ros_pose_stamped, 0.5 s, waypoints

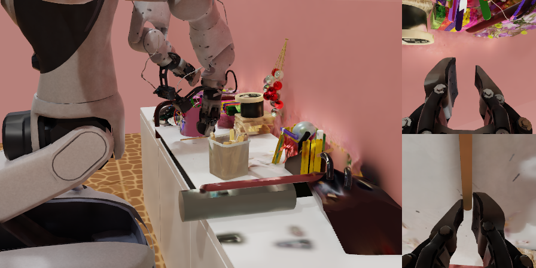R 379 46 49, -14 -2 -99, -16 99 0, 9. L 381 242 185, 69 40 -60, -50 86 0, 20. Camera 49 -1295 466, 22 93 -29, 97 -23 0
right_pose: {position: {x: 0.3790, y: 0.0464, z: 0.0491}, orientation: {x: 0.081, y: -0.994, z: 0.007, w: 0.070}}
right_gripper: {position: 0.0088}
left_pose: {position: {x: 0.3806, y: 0.2425, z: 0.1847}, orientation: {x: -0.233, y: 0.865, z: 0.117, w: 0.429}}
left_gripper: {position: 0.0204}

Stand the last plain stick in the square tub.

right_pose: {position: {x: 0.3816, y: 0.0266, z: 0.0819}, orientation: {x: 0.068, y: -0.997, z: 0.001, w: 0.029}}
right_gripper: {position: 0.0053}
left_pose: {position: {x: 0.3701, y: 0.2677, z: 0.1945}, orientation: {x: -0.234, y: 0.879, z: 0.106, w: 0.403}}
left_gripper: {position: 0.0294}
